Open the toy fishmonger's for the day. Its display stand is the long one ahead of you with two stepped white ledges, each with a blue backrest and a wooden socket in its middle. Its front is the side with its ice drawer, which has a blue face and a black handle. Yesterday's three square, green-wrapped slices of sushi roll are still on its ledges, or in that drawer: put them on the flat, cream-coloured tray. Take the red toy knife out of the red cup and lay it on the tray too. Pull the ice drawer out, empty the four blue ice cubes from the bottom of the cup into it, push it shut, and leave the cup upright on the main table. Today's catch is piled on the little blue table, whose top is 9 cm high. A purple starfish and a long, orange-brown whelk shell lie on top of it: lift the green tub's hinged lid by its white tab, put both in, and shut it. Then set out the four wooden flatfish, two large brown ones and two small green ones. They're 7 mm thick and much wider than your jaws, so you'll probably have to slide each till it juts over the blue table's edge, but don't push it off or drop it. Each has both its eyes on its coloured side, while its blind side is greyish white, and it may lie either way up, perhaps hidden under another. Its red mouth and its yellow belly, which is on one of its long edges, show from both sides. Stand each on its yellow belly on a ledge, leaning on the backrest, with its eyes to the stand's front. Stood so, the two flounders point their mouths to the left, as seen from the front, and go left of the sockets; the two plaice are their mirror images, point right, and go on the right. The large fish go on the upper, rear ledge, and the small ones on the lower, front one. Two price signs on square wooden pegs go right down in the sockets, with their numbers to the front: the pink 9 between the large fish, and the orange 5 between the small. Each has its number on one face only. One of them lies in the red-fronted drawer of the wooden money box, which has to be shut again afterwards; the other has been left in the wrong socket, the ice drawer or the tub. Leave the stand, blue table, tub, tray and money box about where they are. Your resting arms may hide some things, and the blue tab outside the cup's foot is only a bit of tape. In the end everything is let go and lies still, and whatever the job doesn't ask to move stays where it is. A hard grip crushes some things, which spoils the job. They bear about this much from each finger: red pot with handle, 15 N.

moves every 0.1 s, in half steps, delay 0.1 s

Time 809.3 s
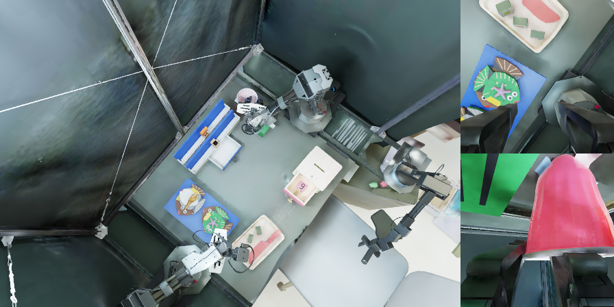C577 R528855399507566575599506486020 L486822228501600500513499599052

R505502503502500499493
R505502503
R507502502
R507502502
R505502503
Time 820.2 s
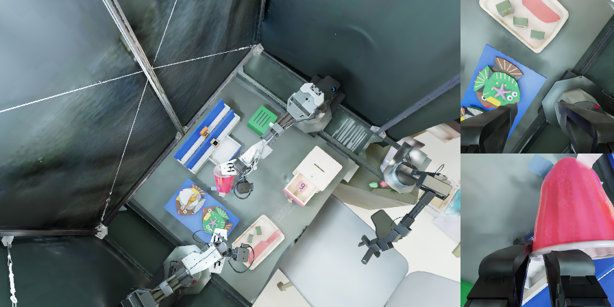C577 R501847309478597495596523516007 L486822228501600500513499599052

R494508525460504501500
R500514520460500498500
R500516520460500498500
R497514525462504500500
R497514525460506498500
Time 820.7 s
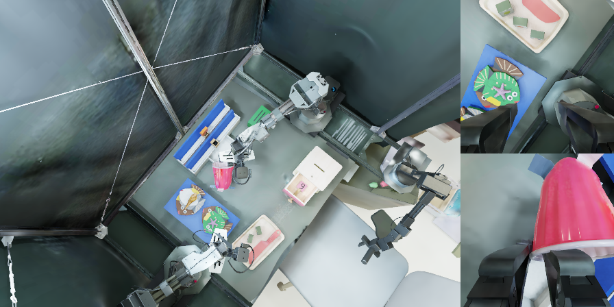C577 R500851314479592467596526510007 L486822228501600500513499599052

R500518523459504497500
R499518524462506497500
R497512525465508497506
R502512522468508495506
R508514519471506492500
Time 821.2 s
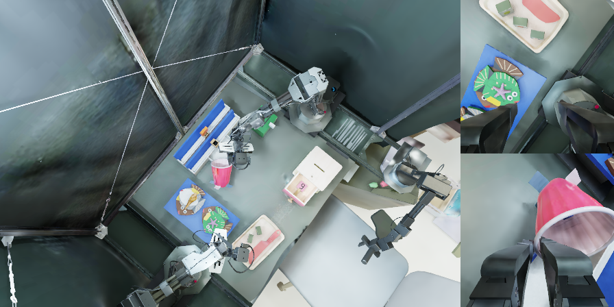C577 R500855317479581446596527504005 L486822228501600500513499599052

R504512518474506493500
R502508516474506493500
R504508515474504493500
R504508515472504494506
R504506512472504494500
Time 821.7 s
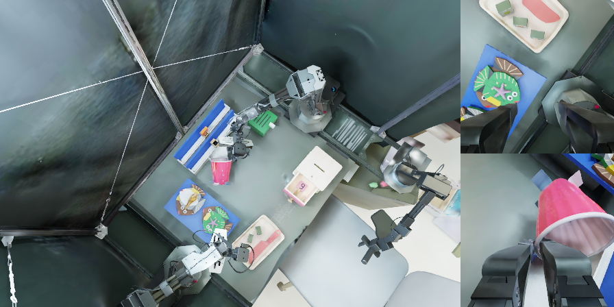C577 R499855320479568430596526496003 L486822228501600500513499599052

R503502513472504494500
R503500510472504494500
R503500510471504495500
R503500510471502495500
R503500510471502495500
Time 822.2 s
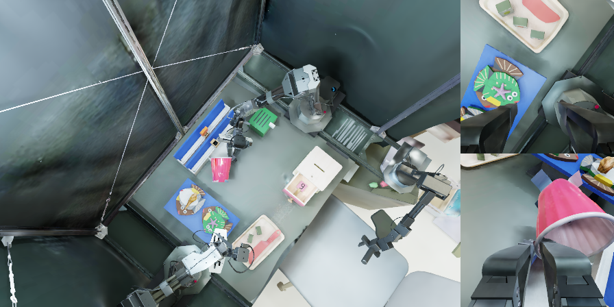C577 R499855321479553418597524491003 L486822228501600500513499599052

R503500513471502495500
R503498513471504495500
R501500514471504495500
R503500513472502497500
R504500515472502497500
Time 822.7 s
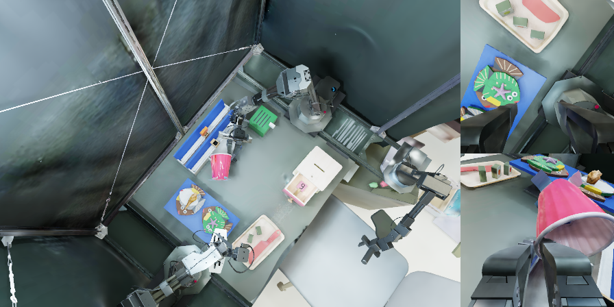C577 R499854323479536409597521486003 L486822228501600500513499599052

R502498516472504497500
R503498513479504496500
R502498509489504496500
R502500506495502497500
R502502506
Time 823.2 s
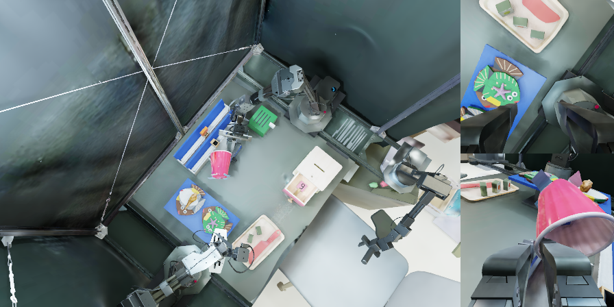C577 R499854324479524405597518483003 L486822228501600500513499599052

R505502506
R505502506
R504500505
R502500506
R505502506
R502502506
R504500505
R504500505
R504502505
R504502505
R505502506
R502500506
R502500506
R502500506
R505502506
R504500505
R502502506
R502502506
R502502506
R502502506
R504502505
R504502505
R502502506
R502500506
R504502505
R502500506
R504502505
R505492503498506494500
R506482498497510490500
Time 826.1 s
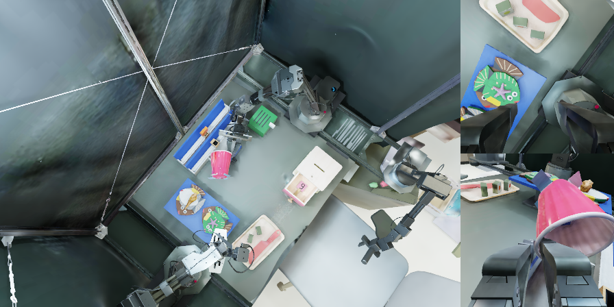C577 R499854324479524405597517483003 L486822228501600500513499599052

R505474496493512485500
R505472493490510485500
R505476493489510486500
R505476493487510487500
R508476494486510486500
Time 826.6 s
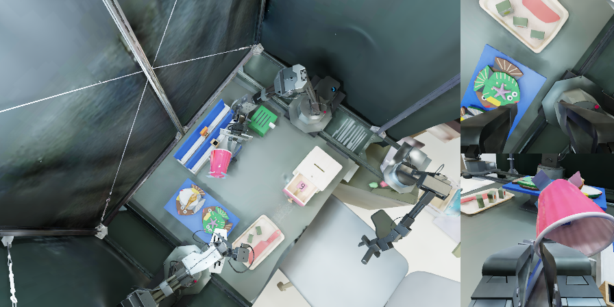C577 R499851324474522406596505474003 L486822228501600500513499599052

R506474495483510485500
R505476496483510485500
R508478497483510485500
R508478497483510488500
R508478497483510488500
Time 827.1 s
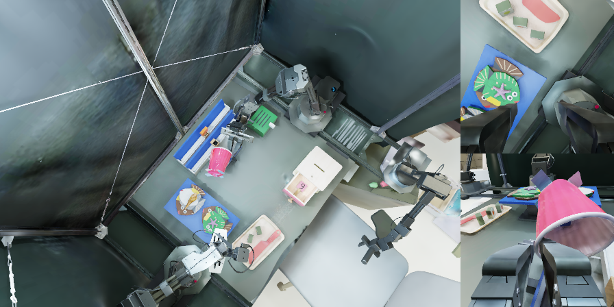C577 R499848324468516407594490466003 L486822228501600500513499599052

R509482498483510488500
R509484498482508486500
R507488499482508486500
R507492499480508485500
R510494500479508486500
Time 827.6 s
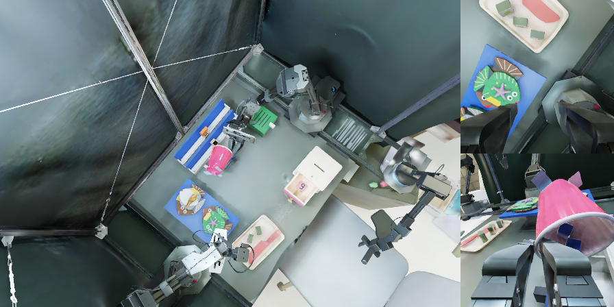C577 R499845324462508408589477461003 L486822228501600500513499599052

R508496501480508488500
R510494500480508488500
R511494501479506489500
R513494500479506489500
R511494501479506489500
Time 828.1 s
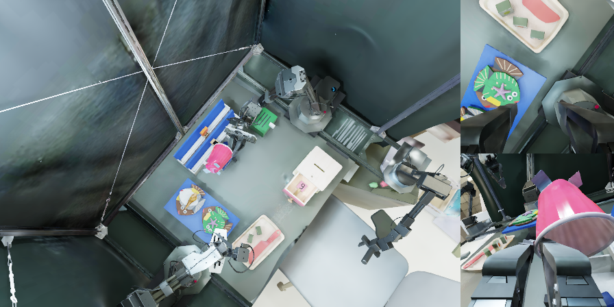C577 R500843324457497410584464460003 L486822228501600500513499599052

R511496501477506490500
R512496503478506492500
R510498503485504494500
R508502501493502498500
R509504498
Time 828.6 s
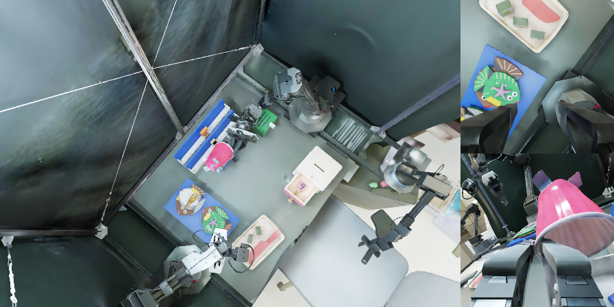C577 R500841325452487413581455462003 L486822228501600500513499599052

R509506498
R509506498
R509504498
R510506500
R507504499
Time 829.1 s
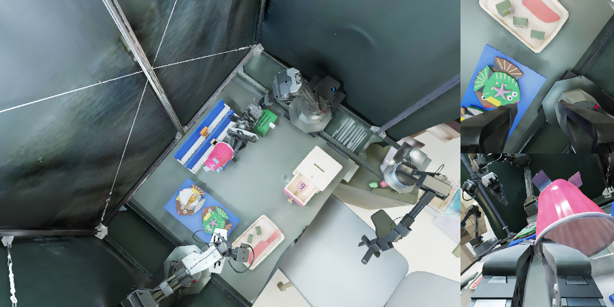C577 R501841325452486413580454462003 L486822228501600500513499599052

R504502499
R504502499
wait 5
R491486492514498502500
R480472485528496506500
R479466483536494507500
R478468482538494506500
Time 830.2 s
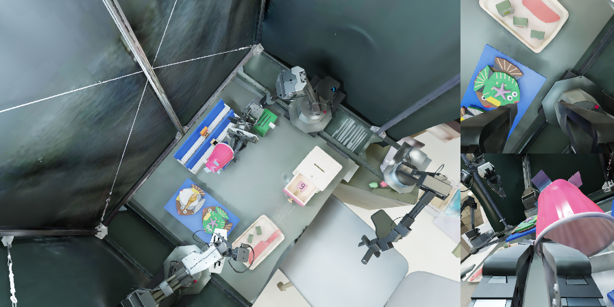C577 R500841324453496412581458459003 L486822228501600500513499599052

R482474484538494506500
R482476484538492506500
R482478486536492507500
R480476488536492510500
R480474488537492512500
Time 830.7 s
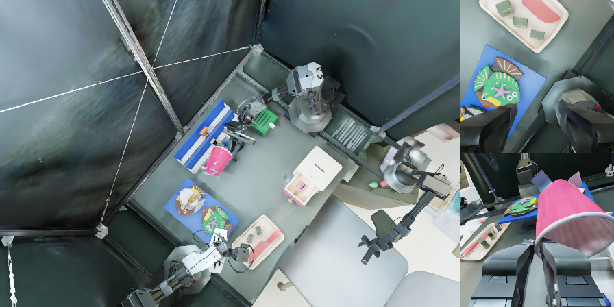C577 R499839320459522411584471455003 L486822228501600500513499599052

R480474488537492512500
R483474488537490514500
R484476490534488514500
R483476488532488515500
R483474488534488517500
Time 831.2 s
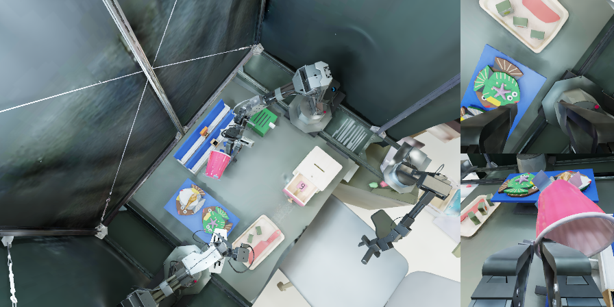C577 R498839318465542416589486456003 L486822228501600500513499599052

R483474491532488518500
R481470492532486518500
R481472492532486518500
R481472492530486519500
R484440502524490517500
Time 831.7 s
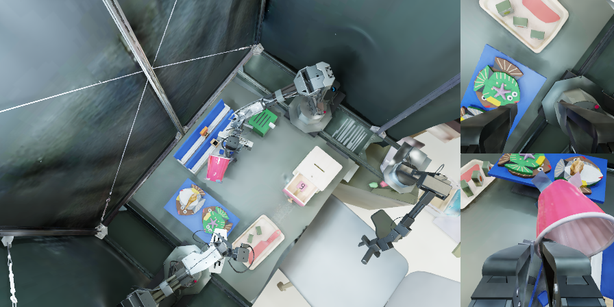C577 R497839317472563427594504467003 L486822228501600500513499599052

R489406511514496512500
R489382534513502510500
R492380552515504506500
R496388569521506504500
R502400583527508502500
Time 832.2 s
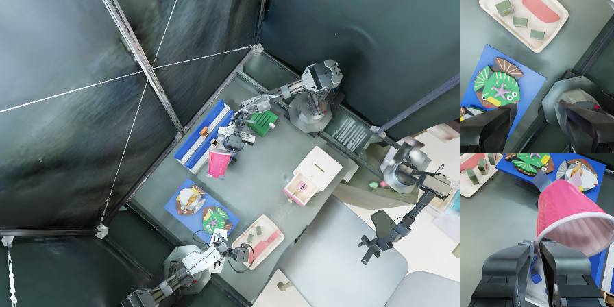C577 R499825322475573436596509473003 L486822228501600500513499599052

R503416584528506503500
R506430582528506503500
R502444567521506504500
R503450569522506503500
R505454575525506503500
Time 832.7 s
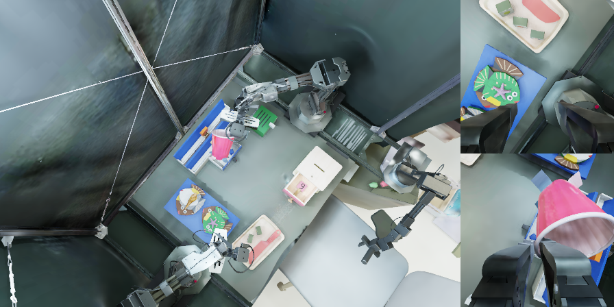C577 R504814338478586454596511475003 L486822228501600500513499599052

R503458569522508503500
R503464572522506503500
R507468576525506503500
R504470570522506503500
R507478573524506501500
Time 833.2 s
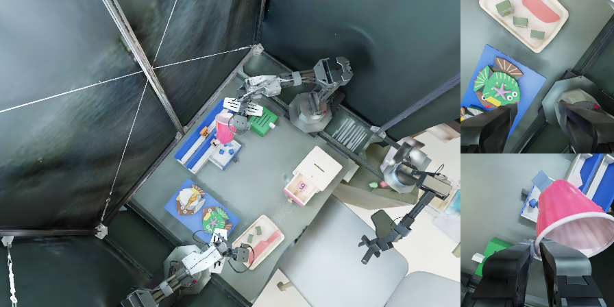C577 R508811354482595473597512477003 L486822228501600500513499599052

R509486577526504500500
R509488572524504501500
R511496575526504500500
R513500578528504501500
R511502573524504499500
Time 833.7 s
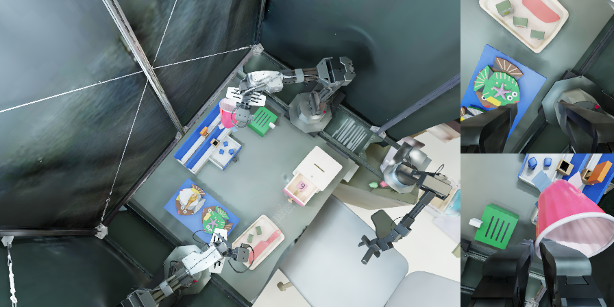C577 R512812369485599493597513479003 L486822228501600500513499599052

R511508575526504500500
R511514578527504499500
R509514569526504500500
R509520569526504500500
R509526572526504500500
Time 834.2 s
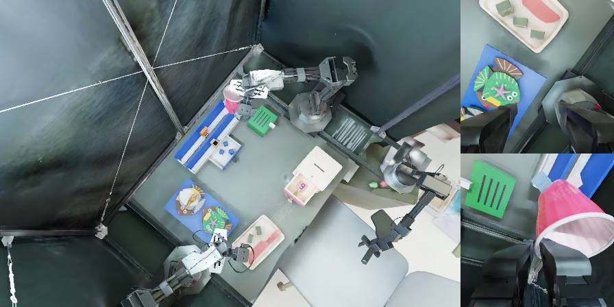C577 R516816385490599513597513480003 L486822228501600500513499599052

R508524565523504500500
R508534562521504501500
R508544562521502501500
R505540555518502501500
R500548546516502500500
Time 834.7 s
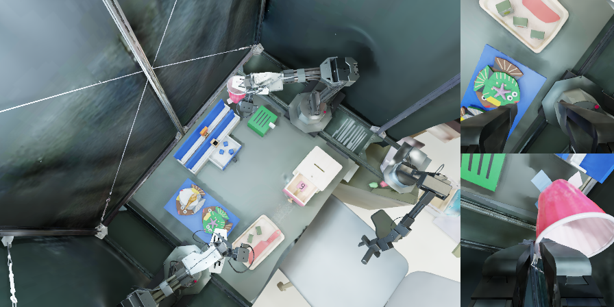C577 R519825398493595530598513482003 L486822228501600500513499599052

R498560540514502499500
R497568535512504499500
R497568528510502500500
R496562521506502501500
R495554517
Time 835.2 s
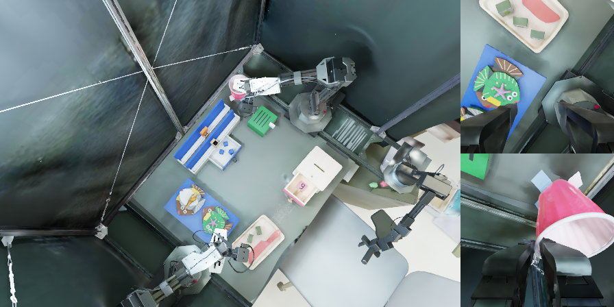C577 R521838404496592538598512483003 L486822228501600500513499599052

R494538512
R493532508
R492526506
R492524506
R492520506
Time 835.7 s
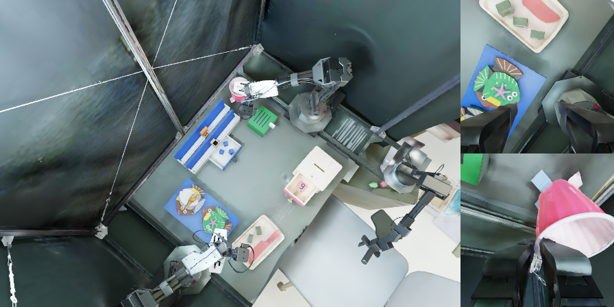C577 R521846405496592539598511483003 L486822228501600500513499599052

R494518505
R494518505
R494514505
R494506502
R499502498
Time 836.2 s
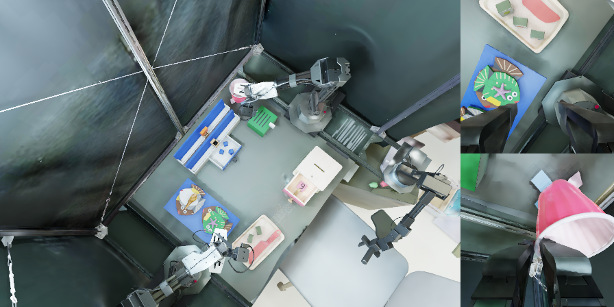C577 R522850405496592539598511483003 L486822228501600500513499599052

hold
R496498501
R493496501
R493496501
R491496502
R492496499
R493496501
R491496502
R491496502
R491496502
R492496499
R491496502
R491496502
R491496502
R493496501
R491496502
R493496501
R494496499
R493496501
